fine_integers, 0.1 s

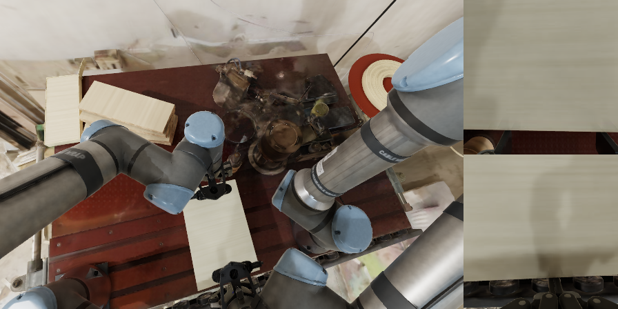R -68 -43 90, 12 0 -99, 1 -100 0, 0. L 225 -38 79, -12 0 -99, -2 100 0, 84. Camera 83 -1 748, 30 -19 -93, -24 -96 12
-6764,-4298,9047,31347,140,1878,42,22502,-3791,7886,291,-30225,-19,8375

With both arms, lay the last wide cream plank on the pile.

-6536,-4477,8426,31309,90,2071,37,21645,-3996,7204,207,-30119,-66,8337
